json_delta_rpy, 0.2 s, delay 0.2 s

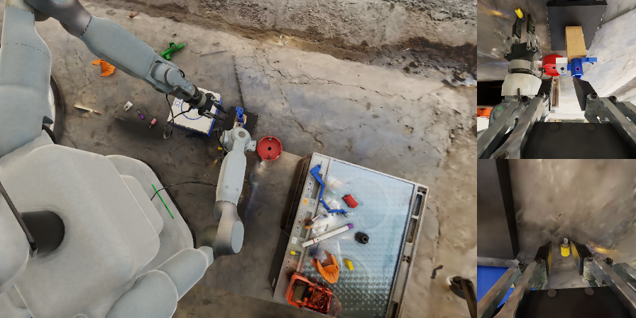R 359 72 13, -18 19 -97, -68 -73 -1, 30. L 427 151 208, 36 -53 -77, 82 57 0, 30. Camera 319 -126 1253, 6 9 -99, 83 -56 0

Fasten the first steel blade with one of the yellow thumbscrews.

{"right": {"position": {"x": -0.3, "y": -0.6, "z": 1.0}, "grip": 0.00}, "left": {"grip": 0.29}}
